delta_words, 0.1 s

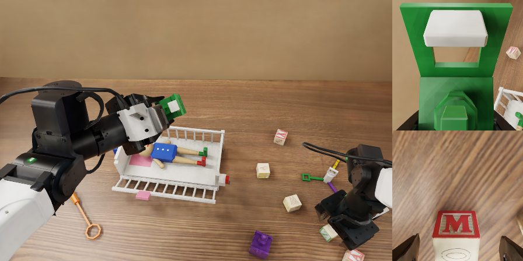R 292 672 214, -4 100 -2, 46 0 -89, 59. L -78 408 358, 74 25 62, 35 64 -68, 39. Camera 703, -3 80 61, 100 4 0

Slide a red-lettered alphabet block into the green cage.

R right 0 close 3 L right 0 close 12
